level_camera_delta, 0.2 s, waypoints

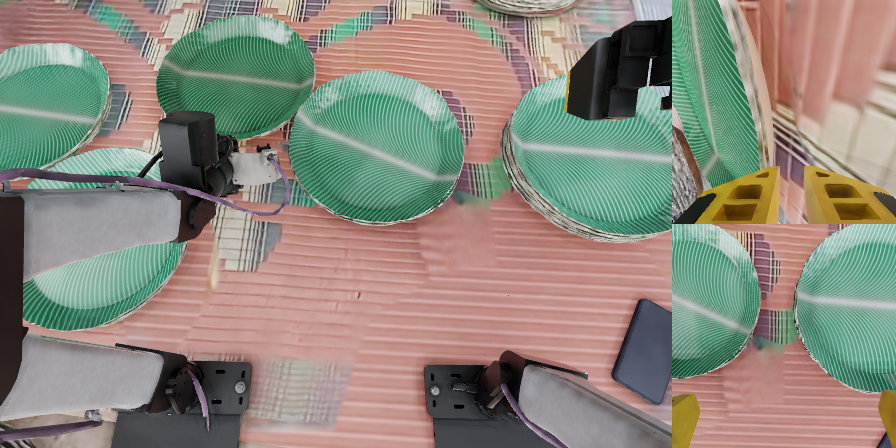R 273 250 217, 1 88 48, 100 -1 -1, 94. L -202 522 333, -3 65 76, 1 76 -65, 12. Camera 557, -2 94 35, 100 2 0

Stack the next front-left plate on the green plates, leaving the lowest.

R500500500500500500501 L501493508504500499501
